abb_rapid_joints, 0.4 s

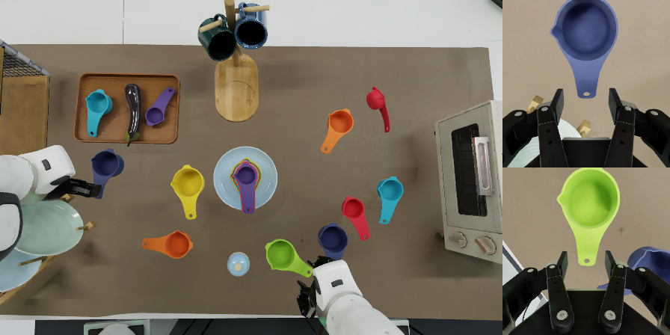R joints 38 -28 6 -165 7 146 -21, 263 -149 72, 7 14 -99, 87 -50 -1, 54. L joints -11 -5 7 -135 0 131 16, 489 420 90, -1 0 -100, -27 -96 0, 55. Camera 461 -5 753, 11 0 -99, 0 -100 0
T_ROB_R: MoveAbsJ [37.8,-28.0,5.8,-165.0,7.5,145.9,-21.4], vmax, fine, tool0;
T_ROB_R: g_MoveTo 53.8;
T_ROB_L: MoveAbsJ [-10.9,-5.5,7.2,-135.3,0.2,131.3,15.6], vmax, fine, tool0;
T_ROB_L: g_MoveTo 54.5;

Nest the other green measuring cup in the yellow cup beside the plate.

T_ROB_R: MoveAbsJ [36.8,-23.8,7.4,-165.6,7.2,151.1,-17.9], vmax, fine, tool0;
T_ROB_R: g_MoveTo 53.6;
T_ROB_L: g_MoveTo 54.0;
